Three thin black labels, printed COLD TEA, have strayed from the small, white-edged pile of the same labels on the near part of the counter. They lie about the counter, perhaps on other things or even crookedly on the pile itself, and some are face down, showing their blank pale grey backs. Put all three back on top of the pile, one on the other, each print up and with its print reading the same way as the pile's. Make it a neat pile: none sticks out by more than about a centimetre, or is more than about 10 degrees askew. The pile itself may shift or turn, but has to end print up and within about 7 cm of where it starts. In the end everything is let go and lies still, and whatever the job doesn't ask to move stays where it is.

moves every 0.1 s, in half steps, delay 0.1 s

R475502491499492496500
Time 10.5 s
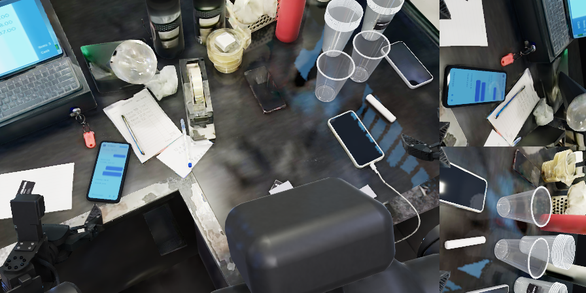C562 R606714378455556569582496557108e601709262 L420719333504559581600498496108e453707218

R451506479498484491500
R432506473496476489494
R429506471496476489494e537480469
R431504471498476489494e543476472
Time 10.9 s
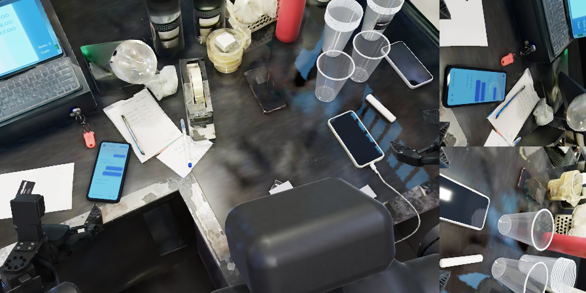C562 R595715375450560562574492567105e604707259 L420719333504559581600498496108e453707218

R433508467496476489489
R431506469496476489491
R429502471496476489494
R429504471496476489492
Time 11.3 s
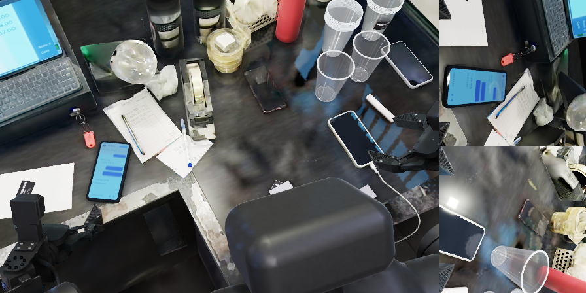C562 R582716369445565553562489578095e610704257 L420719333504559581600498496108e453707218

R429506471496476489494e539480508
R433506469496476489495e540480513
R433508469495474487492
R431508469495474487494
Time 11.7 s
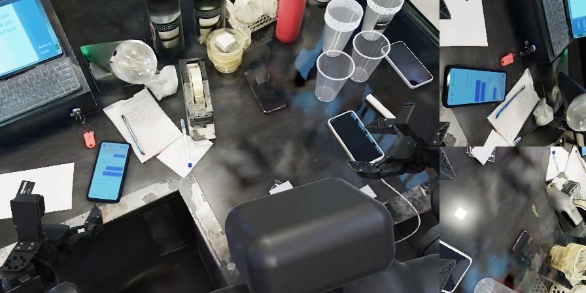C562 R568717363443571541547487587088e617700259 L420719333504559581600498496108e453707218

R438506475498476491495
R438508475498474489492
R434512472497470487494
R447508479496476491495
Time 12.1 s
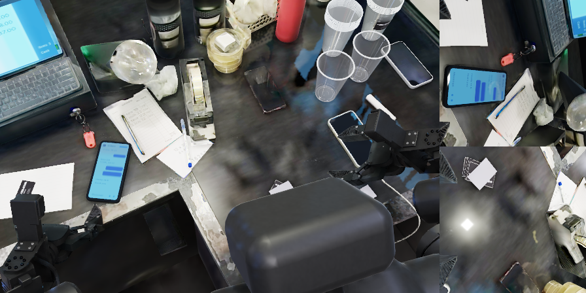C562 R556719358443576529529486595080e622697267 L420719333504559581600498496108e453707218

R449514479496476489493
R443520478497470485494
R438524473495464483490
R444524476495464483492
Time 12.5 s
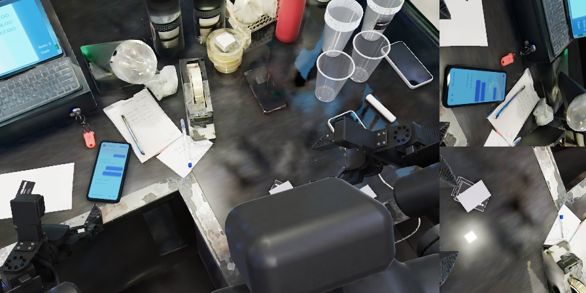C562 R545722353445582516509487599073e626694279 L420719333504559581600498496108e453707218

R451524481495466485494e498484577
R460522485497468485500e493486570
R475514493498478489500
R481512494498480491500
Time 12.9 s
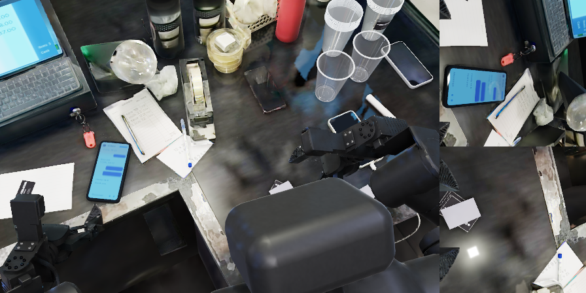C562 R537727349451587502487490599067e626691292 L420719333504559581600498496108e453707218

R481514494498480489500
R483514494498480489500
R488508498499486494500e501480533
R494506499499488494500e503478533
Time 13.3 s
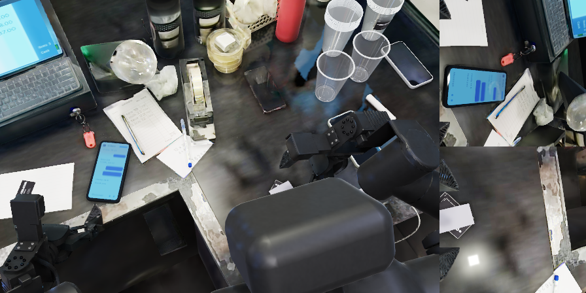C562 R533729348456590495474493596067e625689300 L420719333504559581600498496108e453707218

R496506499500486492500
R492508498497484493500
R492508498497486493500
R494506499499490494500e498480528
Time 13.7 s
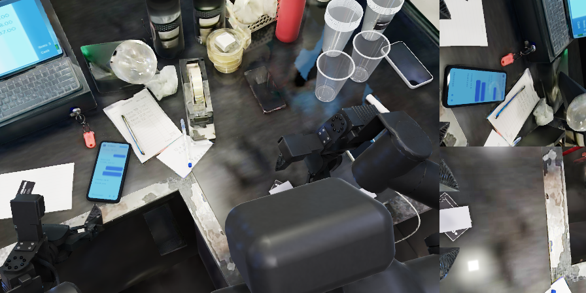C562 R532731347462592490465496593067e624686306 L420719333504559581600498496108e453707218

R494504499498480491500e495472542
R498506502497472485500
R499504504500480490500
R497500503500492498500
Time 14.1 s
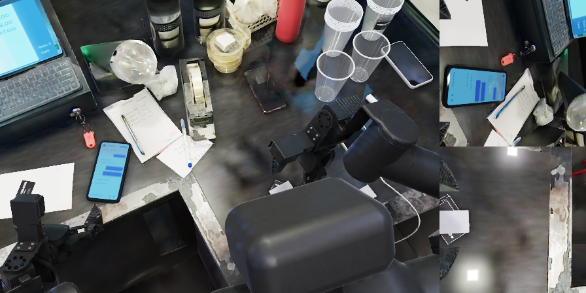C562 R531731347470594484451499587067e623682311 L420719333504559581600498496108e453707218

Re504488509
Re504488509
hold
hold
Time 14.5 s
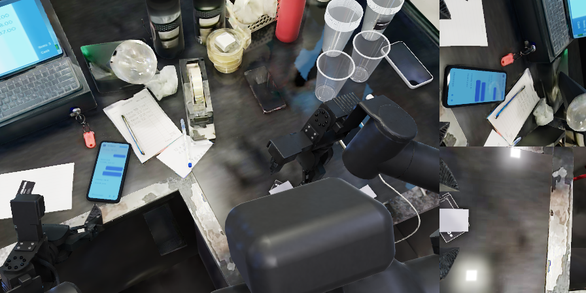C562 R531731347470594483450500587067e623681313 L420719333504559581600498496108e453707218

hold
R500506500500502498494
R500510498500500498494
R501530494500500500488
R503550495500500500488e508500490
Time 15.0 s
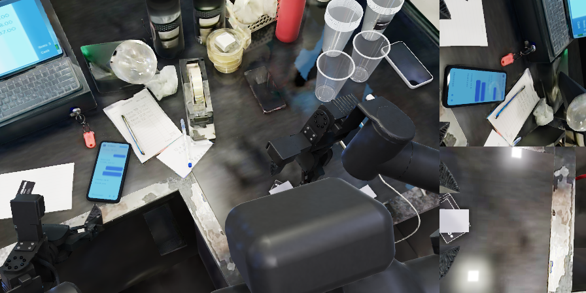C562 R531734347470594484451499587061e623681313 L420719333504559581600498496108e453707218

R506552493498500498488e508498493
R505538495498500498488
R502522498500500500490
R500516498498500500493
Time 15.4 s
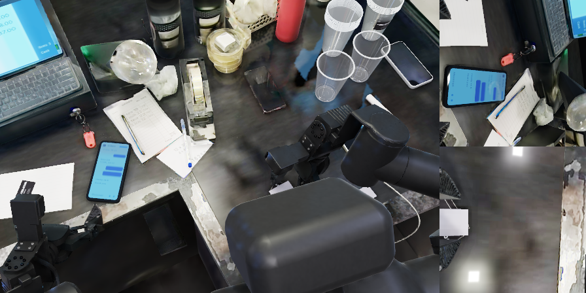C562 R532741346470594484451499587046e623681312 L420719333504559581600498496108e453707218

R500510498498500500488
R500504498500500500488
R500502498500500500488
R500502498500500500489
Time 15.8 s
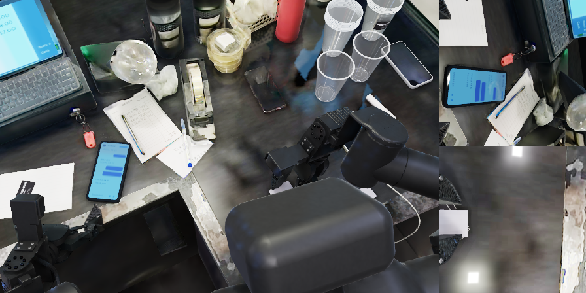C562 R532742346471594484451500587033e623682311 L420719333504559581600498496108e453707218

R500502500500500500493
R500502500500500500494
R502502500500500500494
R502502500500500500494
R502490500500500500504
R500478500
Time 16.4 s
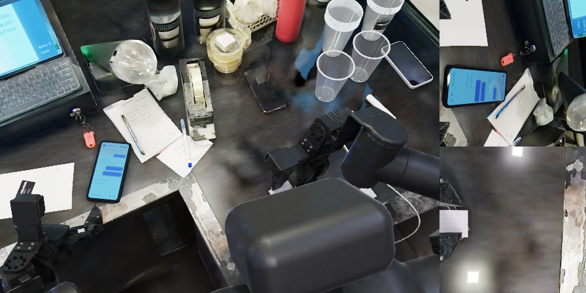C562 R532742346471594483451500587033e624681312 L420719333504559581600498496108e453707218

R500458500
R500444502
R499460504
R499484504
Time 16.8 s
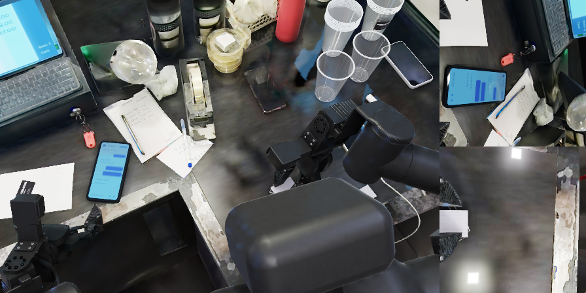C562 R532734346470594484451500587033e624680313 L420719333504559581600498496108e453707218

hold
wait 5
R491484502507496506500
R485466505514494511500
R476448507521490519500
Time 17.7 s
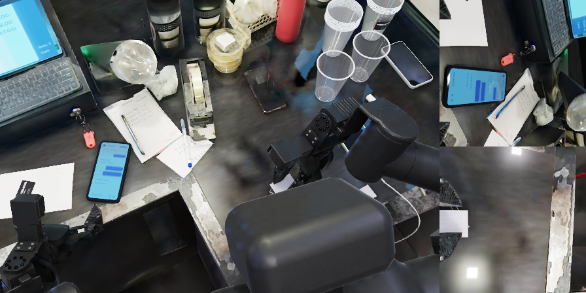C562 R530730347467594487449494586033e625679312 L420719333504559581600498496108e453707218

R472440508526486522500
R471442510528486522500 L517486508502510500500
R471446510528488522500 L536472514504518501500
R476454509524488521500 L550460523507526504500e458488497
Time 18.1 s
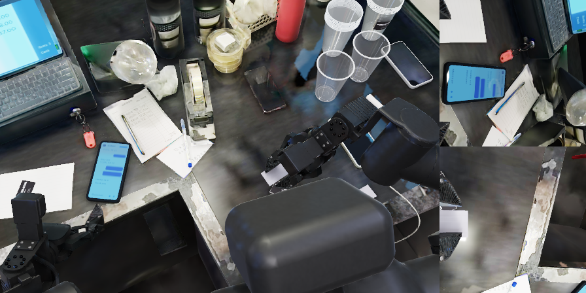C562 R524719349453588501445469577033e630676309 L423717334509558581600498490108e450707218

R478462506523488519500 L558456527509530504500e453486500
R484472507517492514500 L541464519507522506500
R483474505517492514500 L545466520505524503494
R478470508521490517500 L556460524508530502494
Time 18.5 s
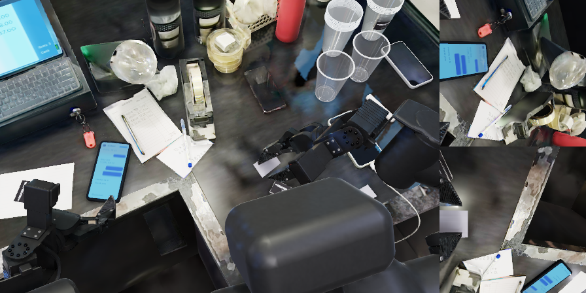C562 R519711350442581510444452568033e634673305 L434709339523554581596501472108e443705219

R483478505517492514500 L544464522507524504494
R485478505517492516500 L544468522507524504493
R480474506521490519500 L554464524507530504495
R489482506516492512500 L543470519506524501500
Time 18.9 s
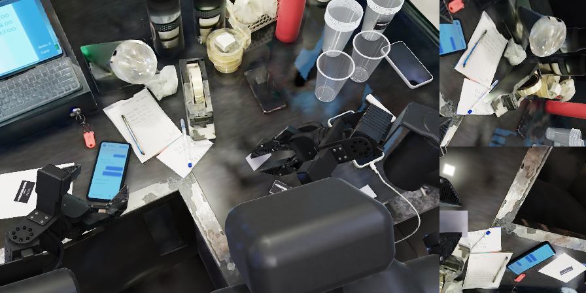C562 R515705351431571516447436555033e637671302 L444702343537551578589505454100e436703224

R489484506516492514500 L543468521506524501500
R481476510523490519500 L554466524507530504500
R488486508516494512500 L541472521507522504500
R489486506516492514500e502506488 L541474519507524504494
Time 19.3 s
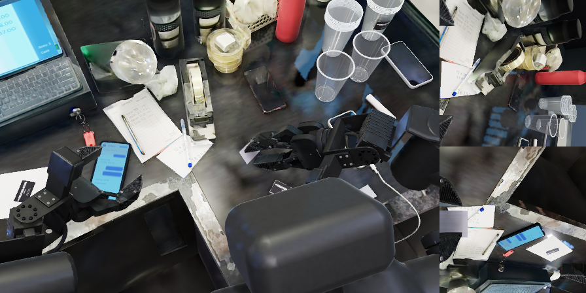C562 R512702352424562520451425544033e639669300 L453696347549548573580509440099e429702231

R480476508524488520500 L553468521508532502494
R491490506514494513500 L535476518506522501495
R489490504514494513500 L535478518507522504495
R482480506523490519500 L551474519507532504500
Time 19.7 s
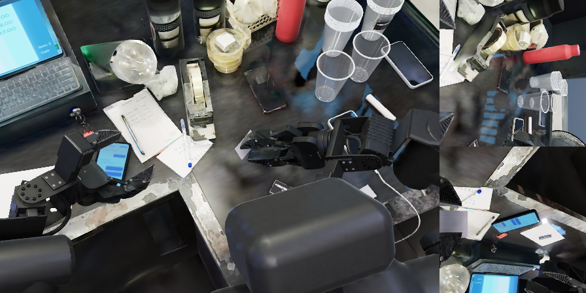C562 R509697353416549522458414530033e639670298 L461691350561546565568513428093e424700238

R482480508526486522500 L557468520509538504495
R484482507526486524500 L553470521509538504500
R486482507526488524500 L551474521509538504494
R486484507526488522500 L549476521509536504500
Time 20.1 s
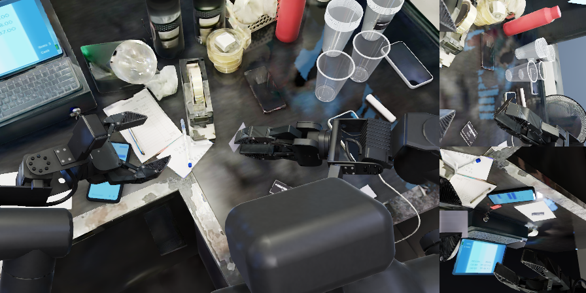C562 R505692354407530521471405508033e638673298 L472686354575544549545520413088e419696249

R487486505526488522500 L546478516509536504494
R486484507526488524500 L544480515511538504500
R487486505526486524500 L540482515511538504500
R489486506526486522500 L538484514509536504500
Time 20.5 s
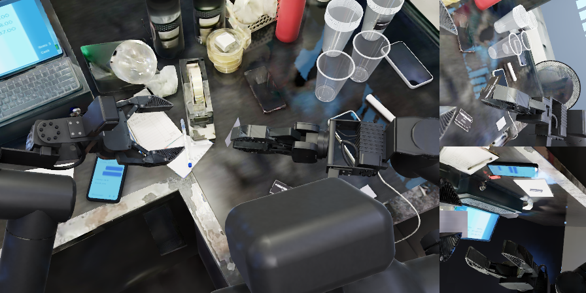C562 R502689354402510516488402486033e635678298 L481682356585543531520528406083e417693261

R492492507514494513500 L522490511506520501500
R493492505516494514500e477526503 L519490508506522501500
R493490503521490519500 L522492505505528503500
R494492507514492513500 L519492508506520501500
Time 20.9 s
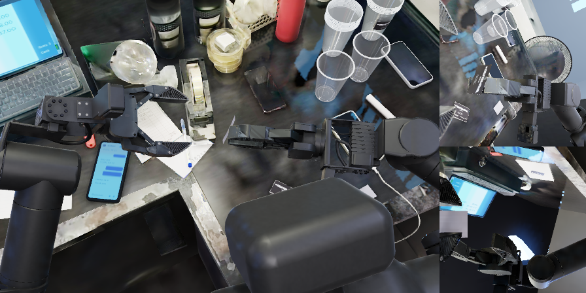C562 R501687354401496509501404472033e630683300 L486680358589543516502532405082e418691270

R495494505514494513500 L515494507506520501500
R494492501517492516500 L514496503505524503500e496476538
R494496501516492514500 L515492507505522503500e492470537
R497496503510496508500 L507496506503512503500
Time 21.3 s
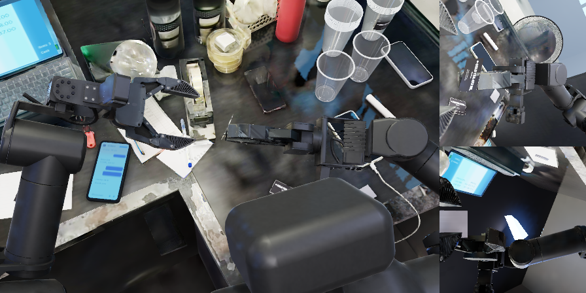C562 R500685355401486503511408462033e626687301 L489679358590544505487535407082e419688278

R498498502510494508500 L507498504504514501500
R496498501514492513500 L508498500506520501500
R495496503516492514500 L510496502506524501500e498470536
R496498501510494510500 L507496504504516501500e486466526
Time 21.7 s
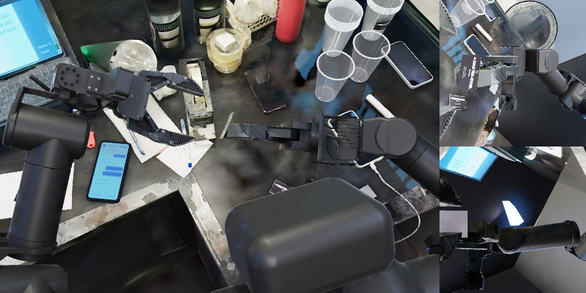C562 R500685355402479497521413455033e622689304 L491678358589544494475539411082e420684284

R498496502516492514500 L503500505505520505500
R498496502523488519500 L504500501509532506500
R495498503516494514500 L505496503506522501500
R495500505503500505500 L503496505e498484512
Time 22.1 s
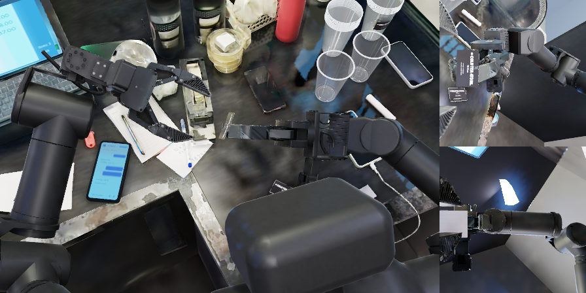C562 R500684355405470488531422446033e618691306 L492678359586547482461541418082e421680290

Le488488498
hold
hold
hold
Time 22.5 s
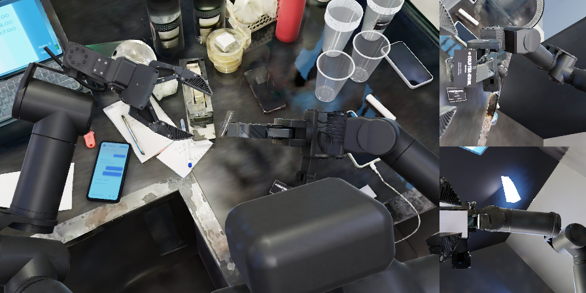C562 R499684355405469489532422446033e617691306 L492678359586547482461541418082e421678291

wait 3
L502500500498500498500
L506500499497502493500
L513502497493508484494
L518504494489512477494e508496512
L518508494485512474490e511494515
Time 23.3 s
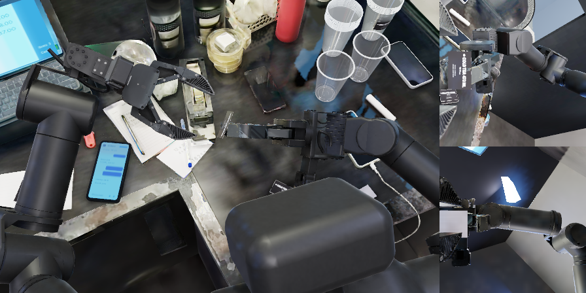C562 R499684355405469489532422447033e617691306 L494677358590536476461542418079e424679293

L513512497485512476493
L517508495485514474492
L517506495485514472495
L511504496486514470500e530496525
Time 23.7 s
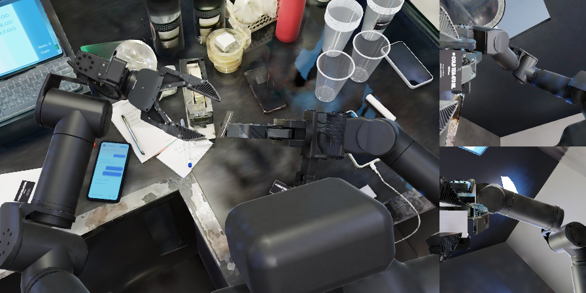C562 R499684355405469489532422447033e617691306 L497678357592517464461541418070e428679297

L506504499484514470500e511466533
L508514500490508490500
L513520499
L511508496
